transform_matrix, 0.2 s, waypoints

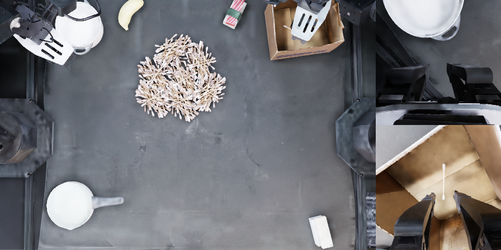R 280 -272 48, -1 -1 -100, 90 -43 0, 24. L 198 329 99, -1 1 -100, -57 -82 0, 25. Camera -9 7 858, 5 1 -100, 0 -100 -1
right matrix: 0.428 0.904 -0.011 0.280 0.904 -0.428 -0.012 -0.272 -0.016 -0.005 -1.000 0.048; gripper: 0.024
left matrix: 0.822 -0.569 -0.008 0.198 -0.569 -0.822 0.006 0.329 -0.010 0.000 -1.000 0.099; gripper: 0.025

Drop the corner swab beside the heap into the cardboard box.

right matrix: 0.426 0.905 -0.007 0.281 0.905 -0.426 -0.009 -0.272 -0.011 -0.002 -1.000 0.066; gripper: 0.025
left matrix: 0.822 -0.570 -0.009 0.198 -0.570 -0.822 0.006 0.329 -0.011 0.000 -1.000 0.099
